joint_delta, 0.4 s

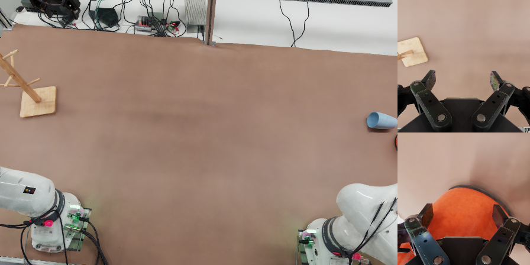R joints -52 67 -24 -54 58 94 -4, 452 -1107 64, 42 45 -79, -86 -9 -51, 84. L joints -5 -1 1 -92 -1 95 -5, 568 496 481, 4 -3 -100, 3 -100 3, 84. Camera -141 -20 1124, 45 2 -90, 10 -100 2

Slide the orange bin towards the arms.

R561478462468412418552500
